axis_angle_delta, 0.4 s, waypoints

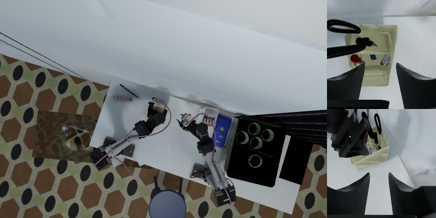R 301 -14 212, 38 85 -37, 91 -41 -1, 35. L 302 114 137, 68 -13 -72, -9 -99 9, 60. Camera 251 63 1471, 6 2 -100, 28 -96 -1

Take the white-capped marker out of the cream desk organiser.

right position: 0.0 0.0 0.0; rotation: 0.17 -0.31 -0.94 0.1; gripper: 3.4
left position: 1.0 -0.2 -0.7; rotation: -0.55 0.06 -0.84 2.1; gripper: 6.0
